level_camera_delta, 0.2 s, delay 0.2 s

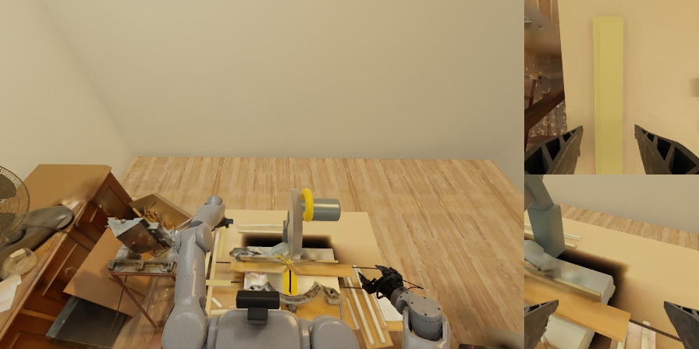R 403 940 316, -23 60 77, 95 -2 30, 78. L -251 1205 645, 1 100 9, 100 -1 -5, 38. Camera 1239, -1 75 66, 100 2 0

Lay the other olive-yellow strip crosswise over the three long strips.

L500508500500500500504
